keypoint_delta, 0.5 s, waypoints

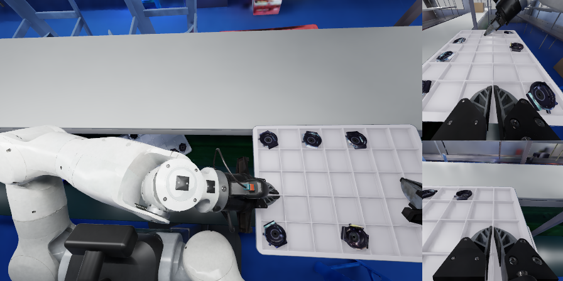R 412 449 55, 2 66 75, 100 0 -2, 3. L 114 451 37, 81 58 -2, -3 1 -100, 3. Camera 973, -6 93 36, 100 6 0

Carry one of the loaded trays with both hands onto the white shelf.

R483481596503501500494502500 L481479596502500504501500495
